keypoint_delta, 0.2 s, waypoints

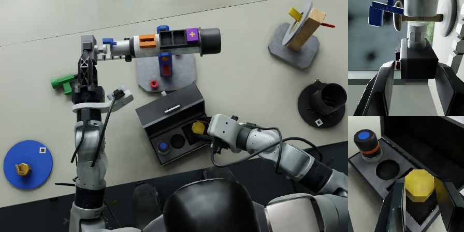R 56 889 155, -81 50 31, 34 -2 94, 29. L -175 765 277, -6 1 100, -1 100 -1, 40. Camera 933, 0 98 20, 100 0 0

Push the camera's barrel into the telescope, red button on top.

R501510500508495527489497474 L500500500500460501500540499
